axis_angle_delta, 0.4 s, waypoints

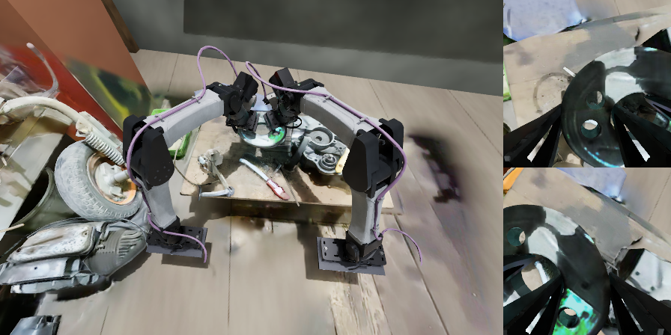R 426 -36 165, 38 24 -89, 52 -85 0, 59. L 417 79 164, 43 -11 -90, -22 -97 1, 64. Camera -81 -17 720, 48 9 -87, 9 -99 -5

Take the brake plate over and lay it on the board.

right position: -0.1 0.0 -0.2; rotation: -0.68 0.73 0.11 0.5; gripper: 1.9
left position: 0.1 0.2 -0.1; rotation: 0.78 0.08 0.61 0.6; gripper: 2.3
